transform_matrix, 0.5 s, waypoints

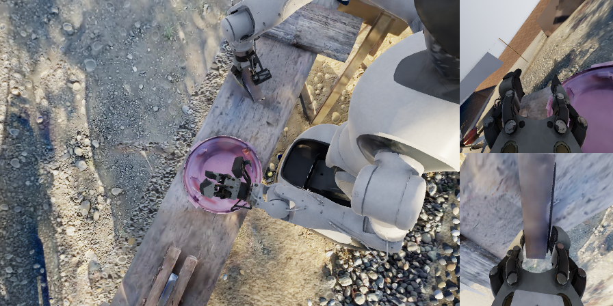R 453 -64 93, -24 16 -96, 59 81 -1, 50. L 402 365 189, 98 18 4, 15 -70 -70, 55. Camera 288 415 1106, 9 -18 -98, -90 -44 0
right matrix: -0.773 0.587 -0.238 0.453 0.566 0.809 0.157 -0.064 0.285 -0.014 -0.958 0.093; gripper: 0.050
left matrix: 0.098 0.153 0.983 0.402 -0.692 -0.699 0.178 0.365 0.715 -0.698 0.037 0.189; gripper: 0.055

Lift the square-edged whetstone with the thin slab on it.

right matrix: -0.269 0.959 -0.089 0.444 0.915 0.283 0.286 -0.042 0.299 -0.005 -0.954 0.143; gripper: 0.008
left matrix: -0.341 -0.023 0.940 0.375 -0.879 -0.347 -0.327 0.218 0.333 -0.938 0.098 0.173; gripper: 0.056
